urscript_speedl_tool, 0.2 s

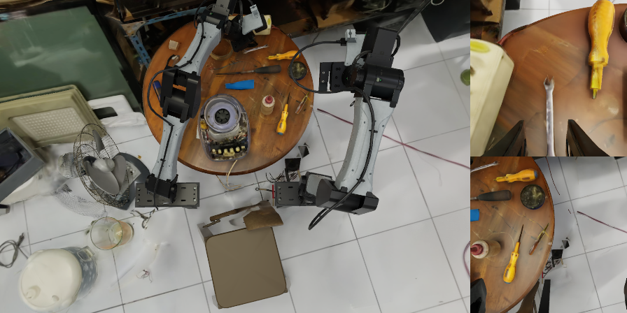R 269 801 370, -2 88 47, 100 1 3, 98. L 56 1040 610, 64 75 18, 29 -2 -96, 30. Camera 1104, 0 98 19, 100 0 0

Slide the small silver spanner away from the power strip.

speedl(in_tool([0.000, 0.000, 0.000, 0.00, 0.00, 0.00]), a=5) # right
rq_move(0) # right
speedl(in_tool([-0.005, 0.001, 0.006, 0.00, 0.00, 0.00]), a=5) # left
rq_move(179) # left
